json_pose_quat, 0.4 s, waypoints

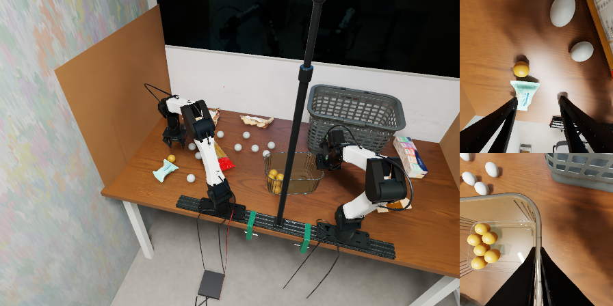R 282 -136 122, 47 25 -85, 27 -95 -13, 7. L 244 543 121, -3 3 -100, 11 -99 -3, 60. Camera -691 41 1022, 71 18 -68, 25 -97 0
{"right": {"position": [0.282, -0.136, 0.122], "rotation": [0.100, -0.954, -0.116, -0.259], "gripper": 0.007}, "left": {"position": [0.244, 0.543, 0.121], "rotation": [0.015, -0.998, -0.057, 0.012], "gripper": 0.060}}

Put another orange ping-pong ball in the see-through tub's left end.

{"right": {"position": [0.280, -0.137, 0.119], "rotation": [0.098, -0.956, -0.116, -0.251], "gripper": 0.000}, "left": {"position": [0.250, 0.579, 0.088], "rotation": [-0.003, -0.997, -0.081, 0.006]}}
